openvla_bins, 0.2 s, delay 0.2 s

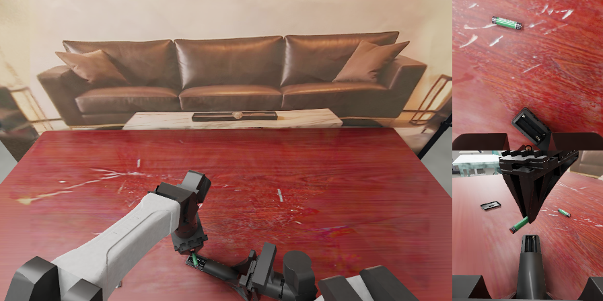R 14 333 650, -89 -10 44, 40 -63 66, 33. L -87 266 641, -5 54 84, 94 -25 22, 8. Camera 703, 0 -73 -69

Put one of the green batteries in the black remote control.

128 127 128 128 127 128 68 130 128 128 132 107 109 0
